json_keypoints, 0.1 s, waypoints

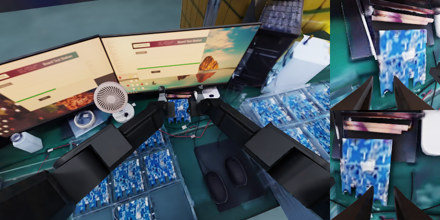R 589 -106 45, 37 33 -87, 20 -94 -27, 32. L 581 11 49, 43 -26 -87, -5 -96 26, 32. Base. Camera 216 25 677, 51 0 -86, 1 -100 0
{"right": {"points": [544.6, -145.6, 149.1, 584.2, -81.3, 52.2, 594.5, -130.1, 38.0]}, "left": {"points": [529.8, 41.6, 153.4, 579.9, -14.2, 56.2, 582.4, 36.1, 42.6]}, "base": [0.0, 0.0, 0.000]}

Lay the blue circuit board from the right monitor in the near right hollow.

{"right": {"points": [546.3, -146.2, 137.6, 586.0, -81.2, 41.3, 596.7, -130.1, 26.7]}, "left": {"points": [531.9, 42.4, 141.4, 582.3, -14.0, 44.6, 585.0, 36.4, 30.8]}, "base": [-0.1, 0.0, 0.000]}
